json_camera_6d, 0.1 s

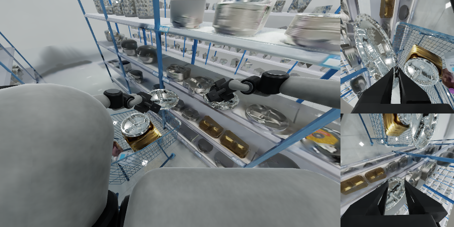R 219 -90 567, -34 22 92, -46 -89 4, 39. L -115 -38 635, 32 23 92, -43 90 -7, 12. Base. Camera 481, 0 -70 -71
{"right": {"position": [0.219, -0.090, 0.567], "rotation": [-0.822, 0.408, -0.397, -0.460, -0.887, 0.040], "gripper": 0.039}, "left": {"position": [-0.115, -0.038, 0.635], "rotation": [0.841, 0.377, -0.389, -0.434, 0.898, -0.068], "gripper": 0.012}, "base": [0.000, 0.000, 0.000]}

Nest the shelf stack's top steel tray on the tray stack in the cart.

{"right": {"position": [0.227, -0.093, 0.565], "rotation": [-0.837, 0.386, -0.388, -0.438, -0.897, 0.053], "gripper": 0.040}, "left": {"position": [-0.128, -0.033, 0.640], "rotation": [0.868, 0.341, -0.361, -0.392, 0.917, -0.077], "gripper": 0.000}, "base": [0.000, 0.000, 0.000]}
